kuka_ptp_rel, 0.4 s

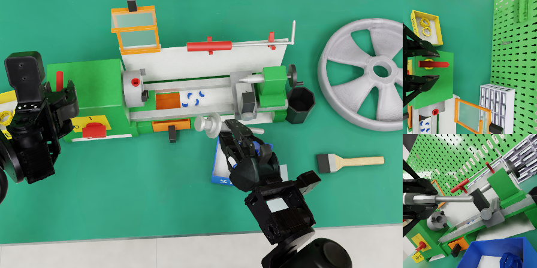R joints 0 -28 43 -121 -147 -31 -1, 481 -27 190, 89 43 -16, -37 47 -80, 19. L joints -19 46 -11 -114 91 56 55, 547 294 250, 78 4 -63, 6 -100 1, 35. Camera 139 38 1089, 35 -1 -94, -3 -100 0

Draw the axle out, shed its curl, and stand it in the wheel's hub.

R: PTP_REL {A1 -14.41, A2 -15.30, A3 4.85, A4 -1.81, A5 17.52, A6 -5.68, A7 -24.21}
R: GRIP(0.0)
L: PTP_REL {A1 2.41, A2 2.39, A3 4.88, A4 -6.21, A5 10.26, A6 1.17, A7 8.18}
L: GRIP(36.2)
